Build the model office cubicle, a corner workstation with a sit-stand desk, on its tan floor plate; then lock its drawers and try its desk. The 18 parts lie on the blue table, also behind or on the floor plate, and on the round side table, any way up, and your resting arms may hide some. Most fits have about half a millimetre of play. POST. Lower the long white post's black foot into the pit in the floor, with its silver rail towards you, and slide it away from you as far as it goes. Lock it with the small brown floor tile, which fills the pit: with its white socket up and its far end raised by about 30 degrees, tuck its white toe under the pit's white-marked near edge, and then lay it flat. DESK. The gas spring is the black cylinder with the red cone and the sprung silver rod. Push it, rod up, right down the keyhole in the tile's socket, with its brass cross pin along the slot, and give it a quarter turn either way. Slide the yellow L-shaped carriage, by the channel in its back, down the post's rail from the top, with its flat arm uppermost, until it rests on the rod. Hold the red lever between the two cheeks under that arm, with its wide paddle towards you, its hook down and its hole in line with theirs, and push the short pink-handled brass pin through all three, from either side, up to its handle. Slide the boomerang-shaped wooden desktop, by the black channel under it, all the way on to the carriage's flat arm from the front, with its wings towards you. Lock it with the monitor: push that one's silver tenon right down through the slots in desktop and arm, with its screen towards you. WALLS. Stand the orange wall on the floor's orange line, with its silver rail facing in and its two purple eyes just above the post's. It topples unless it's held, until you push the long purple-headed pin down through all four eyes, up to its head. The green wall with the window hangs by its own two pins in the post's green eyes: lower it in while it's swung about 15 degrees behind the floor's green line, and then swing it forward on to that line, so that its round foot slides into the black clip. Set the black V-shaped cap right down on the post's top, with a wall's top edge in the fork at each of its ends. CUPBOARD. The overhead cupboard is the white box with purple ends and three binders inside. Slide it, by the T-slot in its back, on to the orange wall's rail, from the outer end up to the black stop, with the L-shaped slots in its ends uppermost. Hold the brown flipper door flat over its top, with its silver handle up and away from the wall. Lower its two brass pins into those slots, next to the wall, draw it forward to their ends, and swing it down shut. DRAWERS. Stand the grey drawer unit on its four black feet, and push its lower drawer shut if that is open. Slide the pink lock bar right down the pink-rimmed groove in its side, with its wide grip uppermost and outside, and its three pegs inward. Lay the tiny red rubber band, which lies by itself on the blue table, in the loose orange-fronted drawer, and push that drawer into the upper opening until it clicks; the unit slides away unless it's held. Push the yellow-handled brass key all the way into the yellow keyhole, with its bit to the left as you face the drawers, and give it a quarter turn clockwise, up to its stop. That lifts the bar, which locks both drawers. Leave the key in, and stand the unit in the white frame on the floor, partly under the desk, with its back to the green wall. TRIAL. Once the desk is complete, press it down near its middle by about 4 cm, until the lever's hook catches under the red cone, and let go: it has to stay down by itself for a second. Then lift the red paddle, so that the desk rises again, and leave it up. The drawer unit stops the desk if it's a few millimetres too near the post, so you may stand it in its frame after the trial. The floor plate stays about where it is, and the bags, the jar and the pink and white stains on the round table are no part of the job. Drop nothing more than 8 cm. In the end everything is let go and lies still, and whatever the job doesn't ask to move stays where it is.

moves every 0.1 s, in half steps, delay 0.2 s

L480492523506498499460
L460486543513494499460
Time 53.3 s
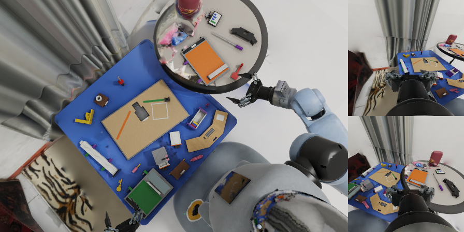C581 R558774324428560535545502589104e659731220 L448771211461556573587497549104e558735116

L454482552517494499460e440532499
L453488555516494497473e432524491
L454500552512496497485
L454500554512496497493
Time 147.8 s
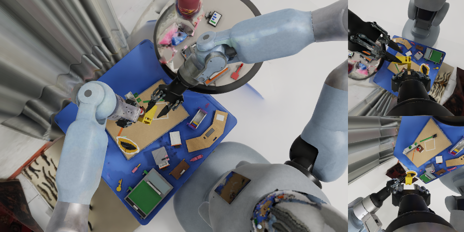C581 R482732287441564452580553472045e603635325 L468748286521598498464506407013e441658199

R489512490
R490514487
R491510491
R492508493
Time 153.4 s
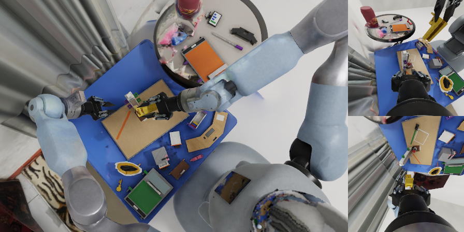C581 R470743292418557493533538414032e596646332 L441781302554583516536494407024e445689218

R491514504488532499490e465536514
R491514504487532500490 Le501490502
R491514504487532500490 Le501488502
R491512504488532499490 L496502495
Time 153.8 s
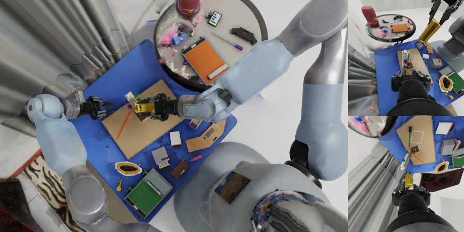C581 R468745296419558509511531405032e590651334 L440781302554582516536494407024e446690219

R489510505489532501490
R488512508487532501490
R489514509487532500490
R487512510489534501490
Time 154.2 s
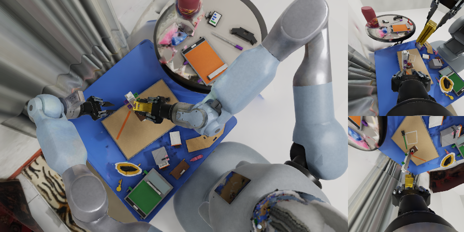C581 R467747298424559526484521404032e578656334 L440781302555582516536494407024e446689219

R487510510489534501490e450540497
R488514508488532499490e454538497
R489512509487534500490
R488512508487534501490
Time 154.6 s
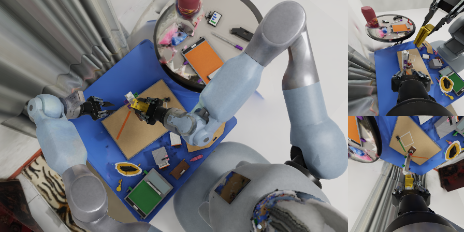C581 R465750301431561538463515408032e569661334 L440781302555582516536494407024e446688219

R487512510487534501490
R489514509488534499490
R488512512489534501490e449492475
R489512509487534501490e452484472
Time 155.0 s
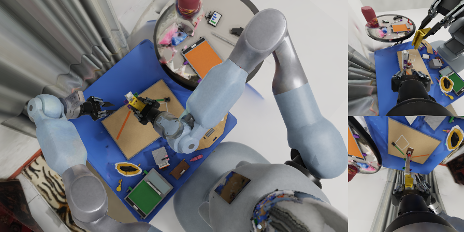C581 R463752304443566549438506421032e559667331 L440781302555582516536494407024e446688219

R490508516489534501490 Le502490504
R487510515494522501490 Le502488504
R487514510498508501490
R493516510499504498490e489484490
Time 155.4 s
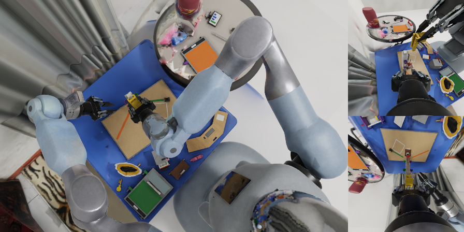C581 R462755306456570556422500438032e550666326 L440781302555582516537494407024e446688219

R494514507e488478488 L503500503
R493506510 L503500503
R495508509498502501490
R494510507
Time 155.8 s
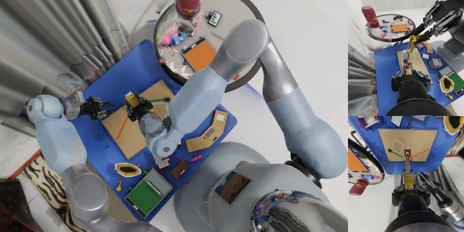C581 R460757308458571557420500440032e548665325 L440781302555582516536494407024e446687220

R496510506e493494494
R499506503e492492493
hold
hold
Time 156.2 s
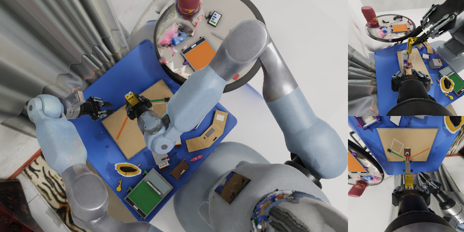C581 R459759309458571556419499441032e548665325 L440781302555582516536494407024e446687220

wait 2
R500502496
R502504495
R503508497
R504512498
